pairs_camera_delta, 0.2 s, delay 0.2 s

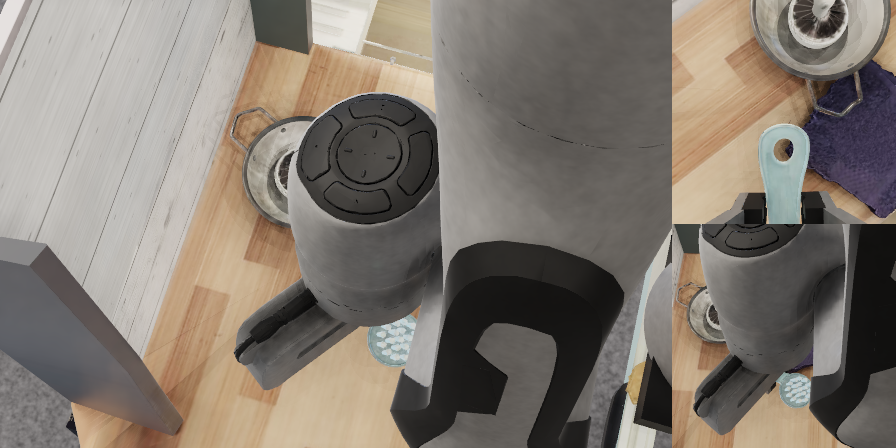R 24 58 772, 3 32 95, 80 -57 17, 19. Camera 804, 0 -33 -94

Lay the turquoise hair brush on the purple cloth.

position x=+13 y=-26 z=+7 rotation rx=+0.3 ry=+6.0 rz=+15.0 grip=-6
